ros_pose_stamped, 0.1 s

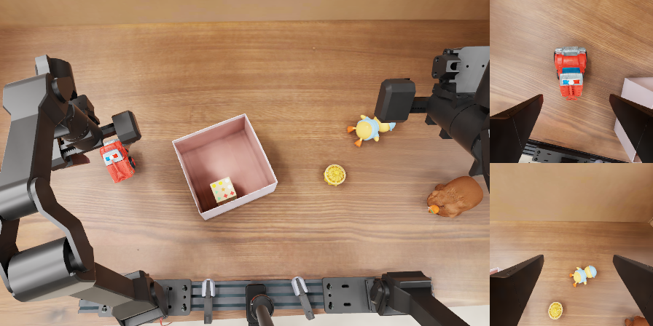R 350 -250 326, 79 -1 -61, -1 -100 0, 86. L 315 345 131, 1 -1 -100, 35 -94 1, 86. Camera 71 51 787, 31 -1 -95, -3 -100 0
right_pose: {position: {x: 0.3495, y: -0.2496, z: 0.3257}, orientation: {x: 0.897, y: -0.004, z: 0.442, w: 0.002}}
right_gripper: {position: 0.0860}
left_pose: {position: {x: 0.3153, y: 0.3445, z: 0.1310}, orientation: {x: 0.984, y: 0.177, z: 0.002, w: 0.005}}
left_gripper: {position: 0.0855}

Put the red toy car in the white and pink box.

right_pose: {position: {x: 0.3496, y: -0.2496, z: 0.3257}, orientation: {x: 0.897, y: -0.005, z: 0.442, w: 0.002}}
left_pose: {position: {x: 0.3146, y: 0.3465, z: 0.1261}, orientation: {x: 0.984, y: 0.177, z: 0.001, w: 0.005}}
left_gripper: {position: 0.0857}
